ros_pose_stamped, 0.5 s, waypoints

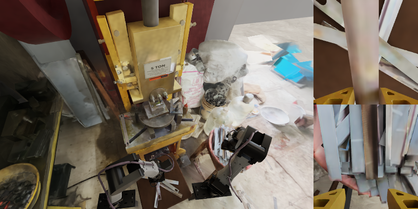R 236 -503 652, 5 -5 -100, -43 -90 2, 38. L 97 42 643, -2 1 -100, 4 -100 -1, 21. Camera -64 29 1603, 64 -4 -77, -9 -100 -3
right_pose: {position: {x: 0.2359, y: -0.5030, z: 0.6517}, orientation: {x: 0.974, y: -0.222, z: 0.028, w: 0.019}}
right_gripper: {position: 0.0381}
left_pose: {position: {x: 0.0970, y: 0.0417, z: 0.6432}, orientation: {x: -1.000, y: -0.022, z: 0.008, w: 0.006}}
left_gripper: {position: 0.0215}

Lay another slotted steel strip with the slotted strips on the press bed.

right_pose: {position: {x: 0.2358, y: -0.5029, z: 0.6516}, orientation: {x: 0.974, y: -0.222, z: 0.028, w: 0.018}}
left_pose: {position: {x: 0.0988, y: 0.0851, z: 0.7939}, orientation: {x: -0.999, y: 0.015, z: -0.017, w: -0.040}}
left_gripper: {position: 0.0000}
